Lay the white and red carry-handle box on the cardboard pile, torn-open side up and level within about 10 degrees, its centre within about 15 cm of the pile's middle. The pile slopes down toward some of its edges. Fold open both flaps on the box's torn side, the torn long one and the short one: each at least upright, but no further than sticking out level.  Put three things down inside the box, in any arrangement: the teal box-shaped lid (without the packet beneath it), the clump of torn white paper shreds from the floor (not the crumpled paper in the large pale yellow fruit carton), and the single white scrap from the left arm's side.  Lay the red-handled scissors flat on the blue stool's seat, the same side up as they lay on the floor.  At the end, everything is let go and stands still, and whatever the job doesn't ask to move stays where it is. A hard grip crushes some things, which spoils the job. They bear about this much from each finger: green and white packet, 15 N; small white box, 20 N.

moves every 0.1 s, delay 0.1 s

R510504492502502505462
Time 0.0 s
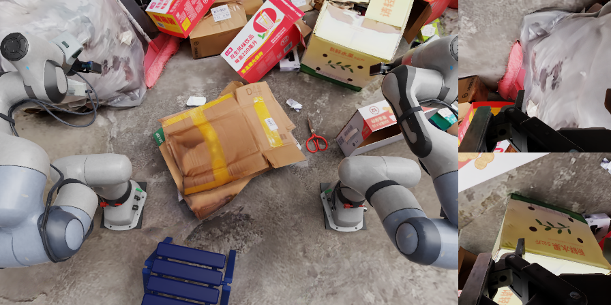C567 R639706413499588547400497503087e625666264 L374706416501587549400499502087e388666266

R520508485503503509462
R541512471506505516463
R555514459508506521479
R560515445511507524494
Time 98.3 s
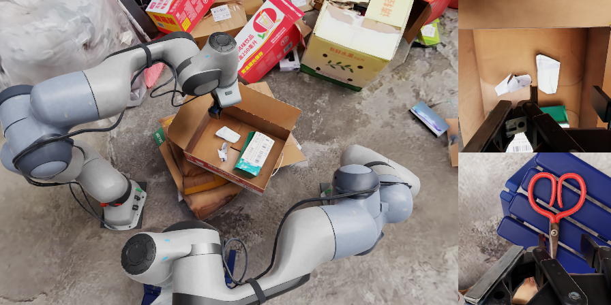C567 R471715247511599488406507467045e576668284 L494719383497600504544497590061e392639322

L507501495495502497500
L507503495495502497500
L507503495495502497500
L507503495495502497500
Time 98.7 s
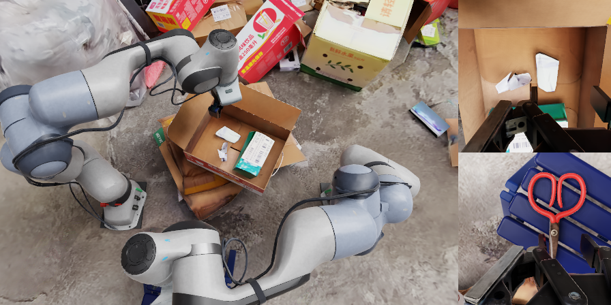C567 R471715247511599488406507467045e576668284 L495718383498600504544497590061e392639322

L506503497496503497500
L504503499497502498500
L503503501
L503502502
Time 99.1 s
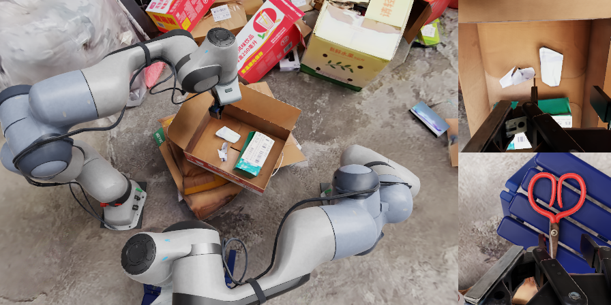C567 R471715247511599488406507467045e576668284 L496718382500600500546500589061e392639322

L502501501
L503500501
L503499501
L502499501
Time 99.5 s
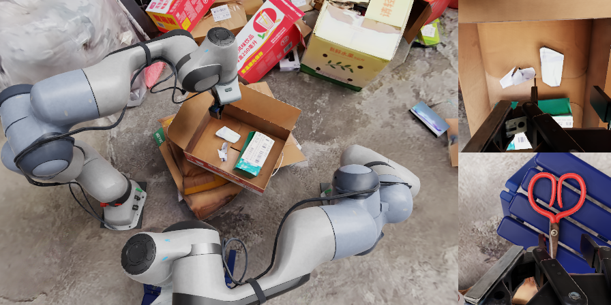C567 R471715247511599488406507467045e576668284 L496719382500600499546501589061e392639323

hold
hold
hold
hold
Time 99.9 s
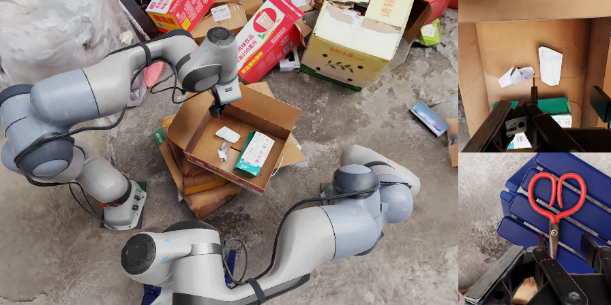C567 R471715247511599488406507467045e576668284 L496719382500600500546500589061e392639323

hold
hold
hold
hold
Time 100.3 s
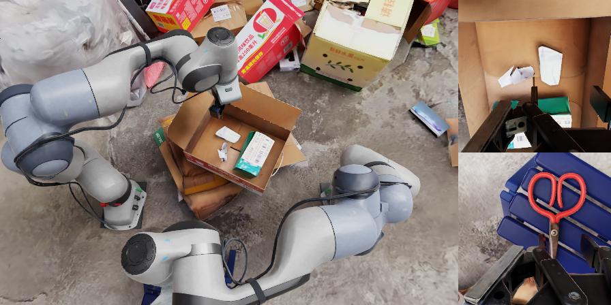C567 R471715247511599488406507467045e576668284 L496719382500600500546500589061e392639323

hold
hold
hold
hold
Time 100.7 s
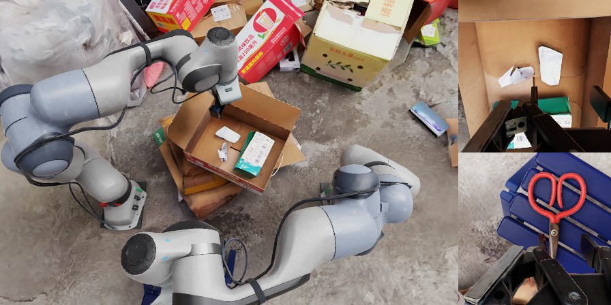C567 R471715247511599488406507467045e576668284 L496719382500600500546500589061e392639323

hold
hold
hold
hold
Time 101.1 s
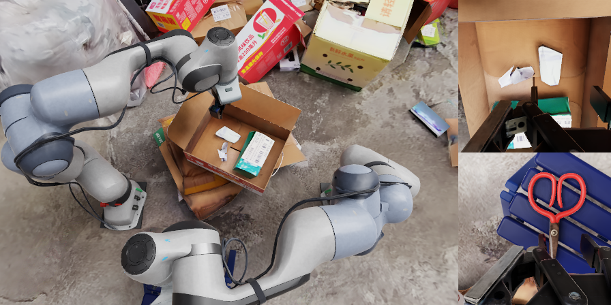C567 R471715247511599488406507467045e576668284 L496719382500600500546500589061e392639323

done
